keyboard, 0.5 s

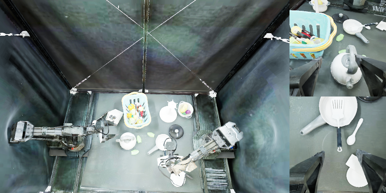R 171 1090 118, 0 93 37, 100 -2 5, 57. L -161 1069 283, 91 38 16, 21 -10 -97, 59. Camera 1244, 2 90 45, 100 -2 0

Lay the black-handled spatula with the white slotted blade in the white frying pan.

esc
